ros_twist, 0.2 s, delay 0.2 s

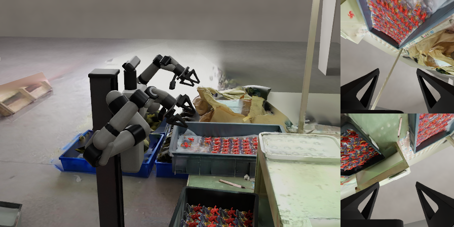R 324 -253 370, 78 1 -62, 30 87 39, 89. L 325 260 376, 78 1 -62, -34 84 -42, 89. Base. Camera 406 -1820 963, -10 93 -34, 99 10 0

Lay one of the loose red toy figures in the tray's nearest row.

right_twist: {linear: {x: 0.000, y: 0.000, z: 0.000}, angular: {x: 0.00, y: 0.00, z: 0.00}}
right_gripper: {position: 0.089}
left_twist: {linear: {x: 0.000, y: 0.000, z: 0.000}, angular: {x: 0.00, y: 0.00, z: 0.00}}
left_gripper: {position: 0.089}
cmd_vel: {linear: {x: 0.048, y: 0.017}, angular: {z: 0.00}}
